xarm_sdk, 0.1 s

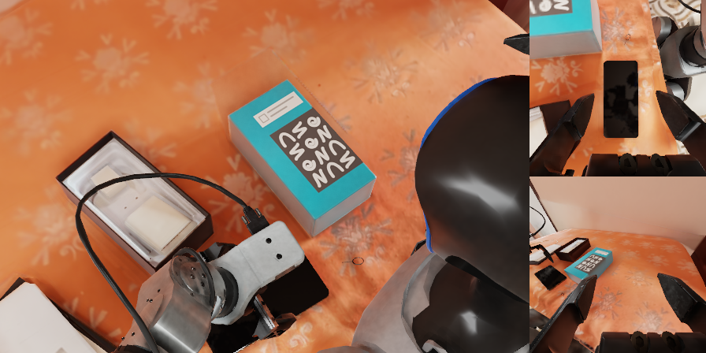R 164 -276 174, 88 40 -24, 40 -92 -4, 82. L 170 80 69, -9 -54 -83, -99 16 1, 81. Camera 6 225 786, 34 -29 -89, -65 -76 0
right.set_servo_cartesian([164.2, -275.8, 174.0, -171.0, -75.7, 14.9])
right.set_gripper_position(850)
left.set_servo_cartesian([169.5, 79.6, 68.8, 179.6, -33.5, -99.0])
left.set_gripper_position(838)

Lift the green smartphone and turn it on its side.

right.set_servo_cartesian([164.1, -275.8, 174.1, -171.1, -75.7, 15.0])
left.set_servo_cartesian([171.6, 85.5, 69.4, 179.4, -34.1, -98.1])
left.set_gripper_position(847)
